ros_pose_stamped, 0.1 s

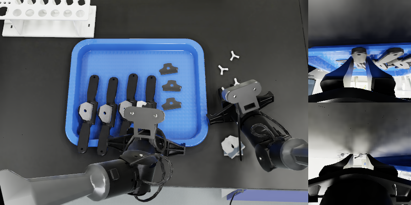R 339 -179 16, 81 28 -52, -35 94 -4, 25. L 226 19 41, 62 -7 -78, 9 100 -2, 23. Camera -3 0 846, 35 0 -94, 1 -100 0
right_pose: {position: {x: 0.3391, y: -0.1793, z: 0.0157}, orientation: {x: -0.164, y: 0.855, z: 0.069, w: 0.487}}
right_gripper: {position: 0.0247}
left_pose: {position: {x: 0.2263, y: 0.0195, z: 0.0408}, orientation: {x: 0.040, y: 0.944, z: -0.024, w: 0.328}}
left_gripper: {position: 0.0235}

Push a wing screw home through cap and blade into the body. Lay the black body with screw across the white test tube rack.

right_pose: {position: {x: 0.3337, y: -0.1794, z: 0.0245}, orientation: {x: -0.164, y: 0.854, z: 0.068, w: 0.490}}
right_gripper: {position: 0.0328}
left_gripper: {position: 0.0000}
